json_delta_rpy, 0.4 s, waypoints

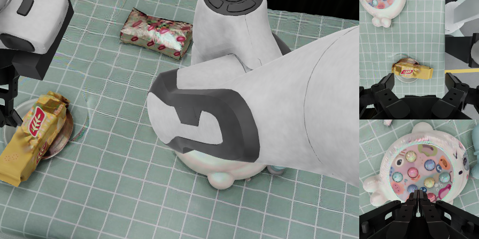R 459 17 111, 3 1 -100, -40 -92 -2, 1. L 325 251 317, -1 0 -100, -100 -1 1, 85. Camera 95 -20 842, 42 11 -90, 26 -97 0

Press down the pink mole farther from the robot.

{"right": {"position": {"x": 35.6, "y": 1.1, "z": -31.1}, "rotation": {"roll": -0.8, "pitch": 1.7, "yaw": -0.9}, "grip": 0.00}}
